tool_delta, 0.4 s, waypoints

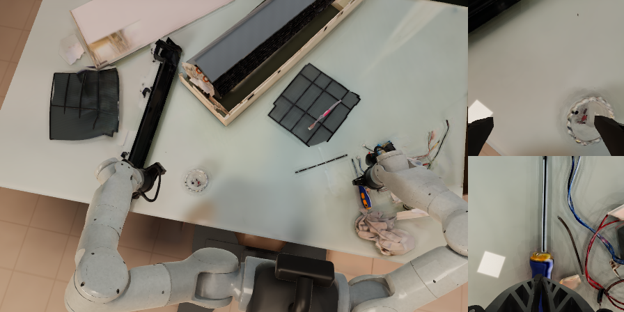R 485 1251 218, 0 100 0, 98 0 21, 0. L -276 1146 209, 19 97 17, 72 -26 64, 79. Camera 1306, 0 97 25, 100 0 0

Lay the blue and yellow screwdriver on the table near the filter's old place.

R472499492500500501526 L500500500500500500501
